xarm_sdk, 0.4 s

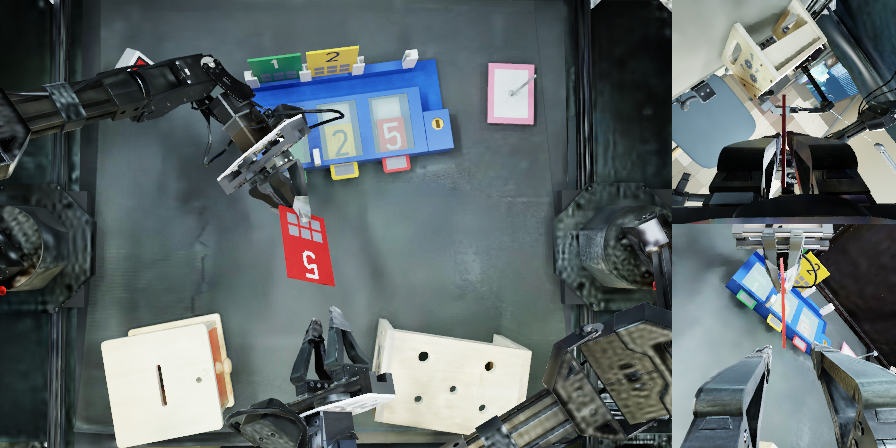R -89 1 234, 89 14 -44, 42 -66 63, 30. L 41 33 176, -80 -59 -13, 40 -67 63, 2. Camera -1 1 853, 5 -2 -100, 0 -100 2
right.set_servo_cartesian([-88.8, 1.0, 234.3, 125.1, -39.8, 74.8])
right.set_gripper_position(403)
left.set_servo_cartesian([40.5, 33.2, 175.8, 101.3, 50.2, -44.5])
left.set_gripper_position(32)

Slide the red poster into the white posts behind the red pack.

right.set_servo_cartesian([-81.4, 11.6, 230.1, 125.1, -39.8, 75.0])
right.set_gripper_position(400)
left.set_servo_cartesian([40.6, 33.2, 176.0, 101.3, 50.3, -44.6])
left.set_gripper_position(0)
